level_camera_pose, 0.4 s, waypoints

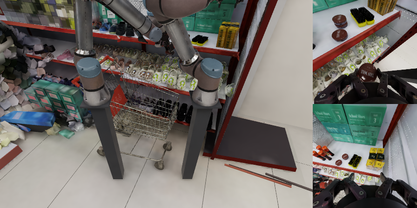R 433 206 1177, 8 87 49, 99 0 -17, 87. L 101 498 1197, 39 90 21, 48 0 -88, 66. Camera 492, 0 64 77, 100 -1 0
R608552544508587549599500483087 L525624549539590521548500412066

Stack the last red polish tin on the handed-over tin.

R608551544508587549599500483088 L538601581523589539587500451048
